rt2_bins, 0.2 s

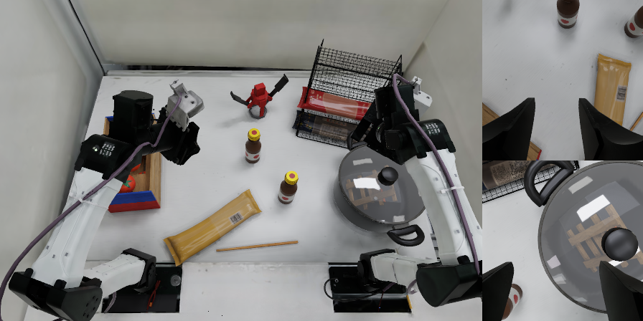R 287 -299 258, 60 -30 -74, -54 -83 -10, 77. L 265 162 293, 56 -59 -58, -72 -69 0, 40. Camera -155 46 951, 49 -1 -87, 0 -100 1

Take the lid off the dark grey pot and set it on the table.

0 116 115 128 129 133 117 29 128 128 128 128 128 128 138
